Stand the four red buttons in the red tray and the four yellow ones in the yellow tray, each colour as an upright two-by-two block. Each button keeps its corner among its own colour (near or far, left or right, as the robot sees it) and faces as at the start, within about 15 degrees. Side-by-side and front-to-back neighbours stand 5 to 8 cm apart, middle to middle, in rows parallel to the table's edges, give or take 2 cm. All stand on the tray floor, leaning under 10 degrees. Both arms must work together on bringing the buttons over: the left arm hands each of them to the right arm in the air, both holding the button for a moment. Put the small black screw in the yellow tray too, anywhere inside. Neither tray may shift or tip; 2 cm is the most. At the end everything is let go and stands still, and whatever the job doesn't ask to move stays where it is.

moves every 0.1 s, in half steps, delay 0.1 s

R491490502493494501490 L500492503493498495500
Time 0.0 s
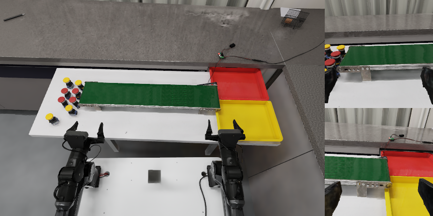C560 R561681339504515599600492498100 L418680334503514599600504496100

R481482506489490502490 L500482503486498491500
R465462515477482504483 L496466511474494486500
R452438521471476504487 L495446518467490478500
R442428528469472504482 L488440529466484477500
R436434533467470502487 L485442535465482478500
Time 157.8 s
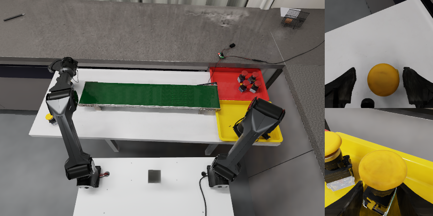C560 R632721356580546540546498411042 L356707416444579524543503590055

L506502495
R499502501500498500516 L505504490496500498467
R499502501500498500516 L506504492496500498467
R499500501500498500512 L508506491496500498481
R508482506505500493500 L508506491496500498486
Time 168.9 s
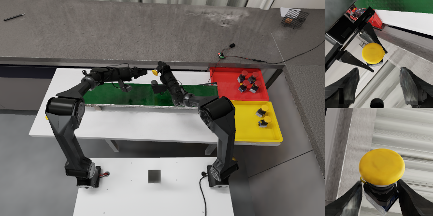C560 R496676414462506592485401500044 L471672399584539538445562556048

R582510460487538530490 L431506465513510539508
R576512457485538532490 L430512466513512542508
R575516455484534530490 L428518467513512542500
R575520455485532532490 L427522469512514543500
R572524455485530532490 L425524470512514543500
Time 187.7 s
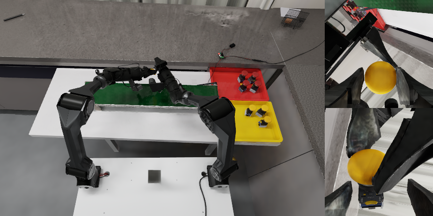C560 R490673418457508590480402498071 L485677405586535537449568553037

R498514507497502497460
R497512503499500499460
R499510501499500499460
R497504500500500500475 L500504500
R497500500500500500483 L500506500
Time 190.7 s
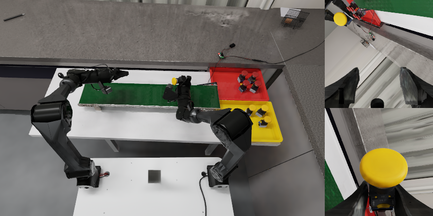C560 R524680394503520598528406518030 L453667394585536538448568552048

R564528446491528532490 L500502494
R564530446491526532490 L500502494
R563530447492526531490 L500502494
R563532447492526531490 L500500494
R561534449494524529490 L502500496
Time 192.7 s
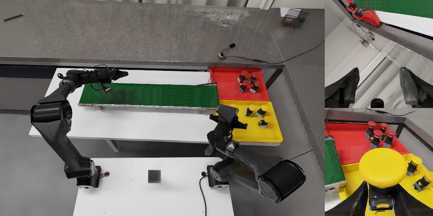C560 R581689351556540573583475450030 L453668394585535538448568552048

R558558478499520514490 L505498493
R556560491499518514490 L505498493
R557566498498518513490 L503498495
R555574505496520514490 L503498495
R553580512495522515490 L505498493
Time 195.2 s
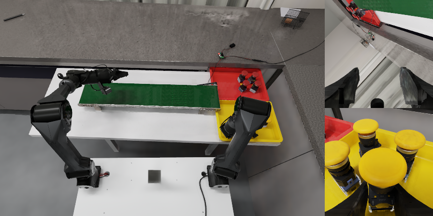C560 R616718358578544544549501413030 L452668394585535538448568552048

R498522486491500502490 L505496493
R497522484491500502490 L503498495
R497520487493500504490 L503498495
R498514489 L505496493
R498510491 L505496493
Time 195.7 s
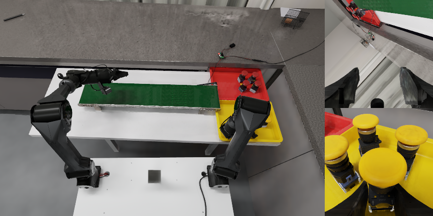C560 R616720357578545544549499413030 L452668394585535538448568552048

R499506493 L503498495
R499504496 L503498495
R497504497 L505496493
R499502499 L505496493
L503498495
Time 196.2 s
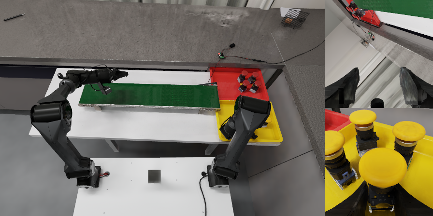C560 R615721356578546543549498413030 L452668394585535538448568552048

L504496496
L506496495
L503498495
L503498495
L505496493
L505498493
L503496495
L503496495
L505498493
L505496493
L503496495
L503496495
R500504500 L505498493
R500506500 L505498493
R500506500500500500518 L503496495
R500506500500500500518 L503496495
R500504500499500499512 L505498493
L505498493
L503498495
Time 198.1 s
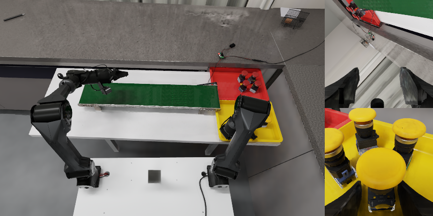C560 R615722356577547543549498413046 L452668394585535538448568552048

L503498495
R496486498 L505496493
R492474497 L505496493
R473464484 L503496495
R454462472 L505498493
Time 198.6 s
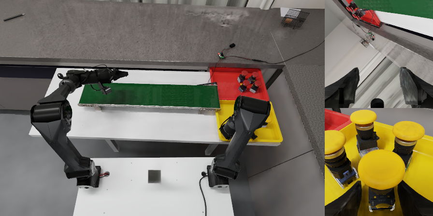C560 R614719356578545543549498413046 L452668394585535538448568552048

R443460465 L505498493
R443460462 L504496496
R452452467 L503496495
R459446472 L505496493
R471450480 L506496495
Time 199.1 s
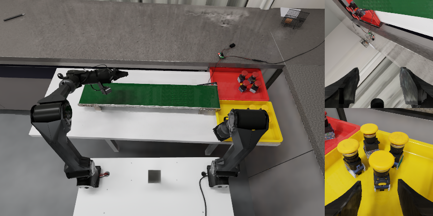C560 R603707350579544544548500413046 L452668394585535538448568552048

R481458485 L503498495
R488478495494496502500 L503498495
R490492504496494501500 L505498493
R489500512499492501500 L505496493
R489502515499492501500 L503496495
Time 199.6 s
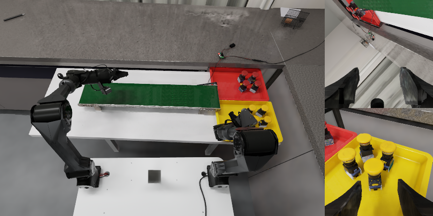C560 R602702346580545541546498411046 L452668394585535538448568552048

R492504515499492501500 L506498495
R492504515499494501500 L503498495
R492502512499494501500 L503496495
R495502510 L505496493
R497502505 L505496493
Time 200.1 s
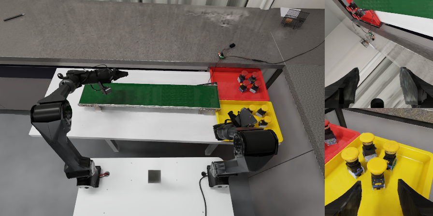C560 R601702347578545542548499412046 L452668394585535538448568552048

R498500504 L505498493
L503498495
L503498495
L505496493
L503496495
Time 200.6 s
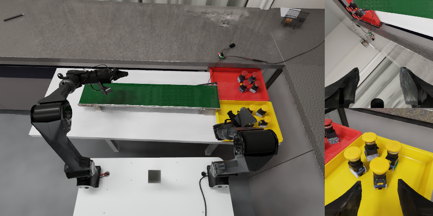C560 R601702348578545543549499413046 L452668394585535538448568552048

L503498495
L505496493
L505496493
L503496495
L503498495
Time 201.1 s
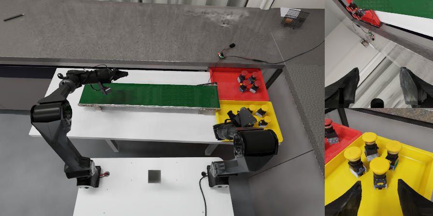C560 R601702348578545543549498413046 L452668394585535538448568552048

L503496495
L505496493
L506498495
L503498495
L503496495
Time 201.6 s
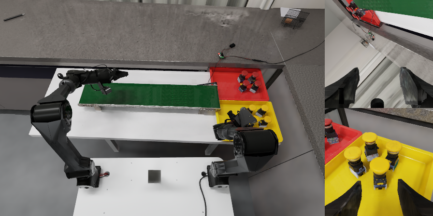C560 R601702348578545543549499413046 L452668394585535538448568552048

L505496493
L505498493
L503498495
L503496495
L505496493
L505498493
L503498495
L505496493
L505498493
L503498495
L505496493
done
